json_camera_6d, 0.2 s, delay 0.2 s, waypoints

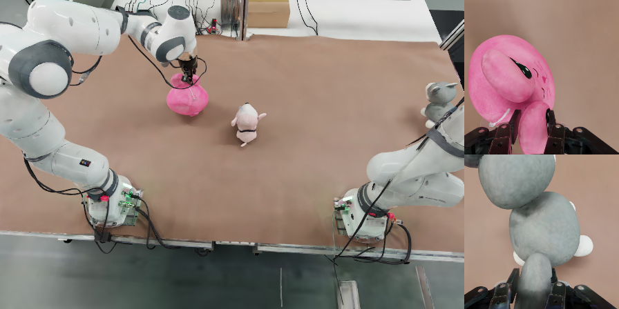R 976 -138 1088, -14 2 99, 99 0 14, 39. L -178 -339 1096, -1 30 95, 25 -92 29, 33. Camera 1064, 1 -41 -91
{"right": {"position": [0.976, -0.138, 1.088], "rotation": [0.000, -1.000, 0.023, 0.990, 0.003, 0.138], "gripper": 0.039}, "left": {"position": [-0.178, -0.339, 1.096], "rotation": [-0.968, -0.241, 0.065, 0.249, -0.924, 0.290], "gripper": 0.033}}

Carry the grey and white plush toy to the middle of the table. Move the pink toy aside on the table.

{"right": {"position": [0.961, -0.136, 1.077], "rotation": [0.013, -0.999, 0.031, 0.985, 0.019, 0.171], "gripper": 0.000}, "left": {"position": [-0.178, -0.332, 1.084], "rotation": [-0.970, -0.226, 0.091, 0.243, -0.925, 0.292], "gripper": 0.001}}
